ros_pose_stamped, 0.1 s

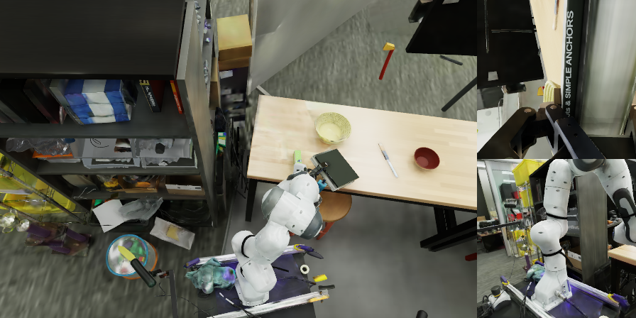R 428 -489 96, 40 -87 -29, -10 27 -96, 50. Camera -170 107 1564, 44 -9 -89, -17 -98 1
pose: {position: {x: 0.4276, y: -0.4895, z: 0.0955}, orientation: {x: -0.161, y: 0.787, z: -0.580, w: 0.135}}
gripper: {position: 0.0498}

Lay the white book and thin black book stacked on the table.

pose: {position: {x: 0.4368, y: -0.4989, z: 0.0860}, orientation: {x: -0.166, y: 0.779, z: -0.588, w: 0.139}}
gripper: {position: 0.0126}
